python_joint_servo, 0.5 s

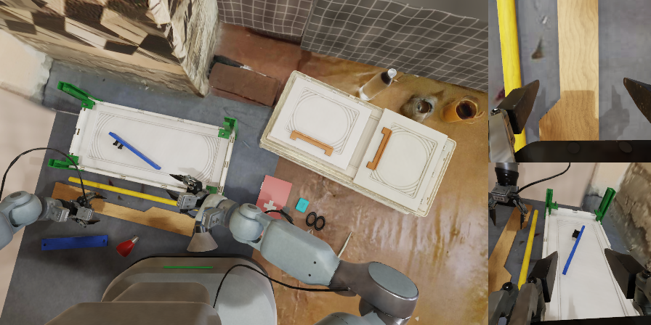R joints -47 38 -42 110 13 1 -2, 313 51 270, 38 83 -41, 92 -28 29, 53. L joints 41 -22 48 -76 5 -17 36, 212 390 40, -9 -33 -94, -97 24 0, 90. Camera 303 -199 1137, 9 2 -100, 0 -100 -2
right.servo_j([-0.818, 0.668, -0.733, 1.913, 0.225, 0.024, -0.038])
right.gripper.move(0.053)
left.servo_j([0.720, -0.381, 0.832, -1.321, 0.091, -0.290, 0.620])
left.gripper.move(0.090)

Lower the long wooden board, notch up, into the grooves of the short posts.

right.gripper.move(0.054)
left.servo_j([0.727, -0.426, 0.840, -1.274, 0.104, -0.289, 0.601])
